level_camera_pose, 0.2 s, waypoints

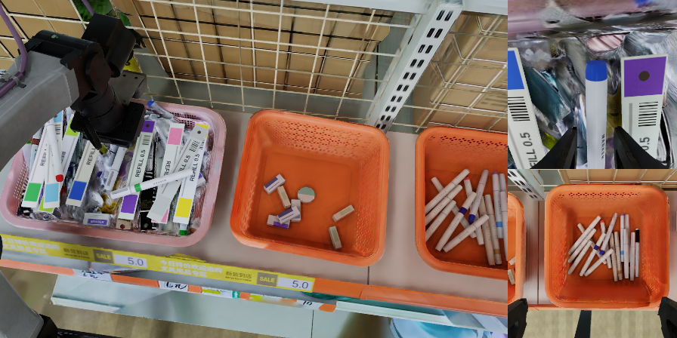R 365 505 172, 5 89 46, 99 1 -12, 90. L -226 696 336, 0 100 4, 98 1 -21, 24. Camera 803, 0 93 37, 100 0 0
R591626293505589546599501488090 L443674334500600504598501479024

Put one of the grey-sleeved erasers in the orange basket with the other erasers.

L443673333500600503598501479024
